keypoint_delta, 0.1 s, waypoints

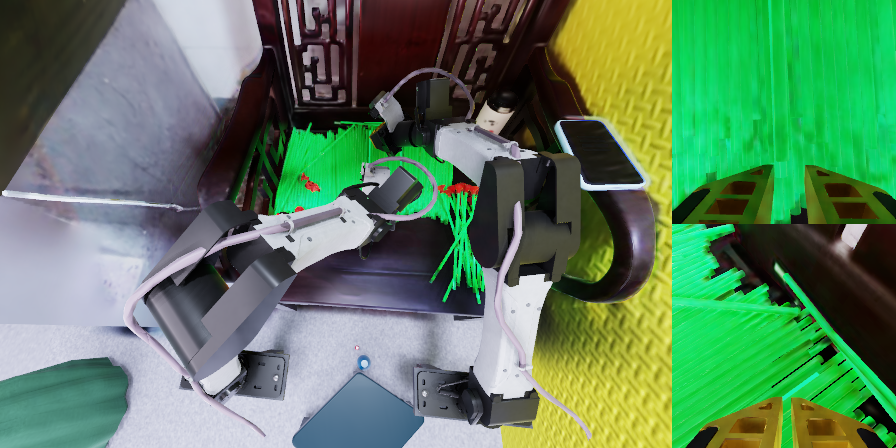R 78 567 470, -61 61 50, 62 -2 78, 3. L 58 590 272, 6 85 52, 99 0 -11, 15. Camera 613, -4 93 37, 100 4 0

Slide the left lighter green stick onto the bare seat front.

R500516493506509496501510488 L497497495500499504491497505
